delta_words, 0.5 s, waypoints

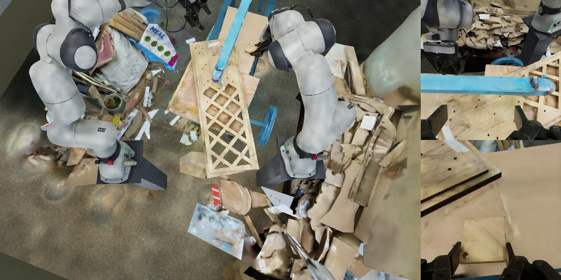R 251 1207 933, -57 77 29, 45 0 89, 59. L -25 870 826, 61 76 -21, -32 -1 -95, 88. Camera 1222, -1 96 29, 100 1 0

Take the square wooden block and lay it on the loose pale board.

R up 1 away 1 tipaway 0 open 29 L right 0 tipaway 0 close 1
